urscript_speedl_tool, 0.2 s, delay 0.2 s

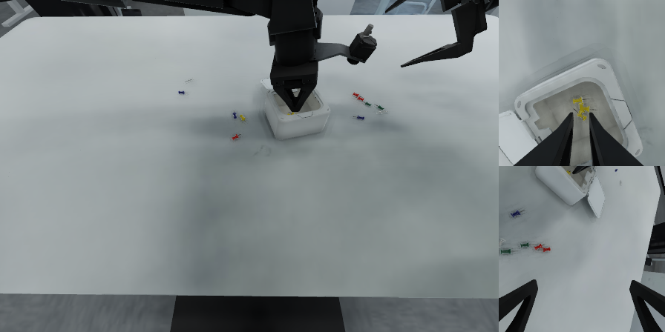R 282 177 388, -74 66 14, -46 -64 61, 99. L 87 246 287, 21 98 -3, -18 0 -98, 17. Base. Camera 288, -1 86 51, 100 1 0

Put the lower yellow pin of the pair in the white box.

speedl(in_tool([0.000, 0.000, 0.000, 0.00, 0.00, 0.00]), a=5) # right
rq_move(0) # right
speedl(in_tool([0.019, 0.017, -0.100, -0.07, -0.04, 0.03]), a=5) # left
rq_move(213) # left
set_base([0.000, 0.000, 0.00])
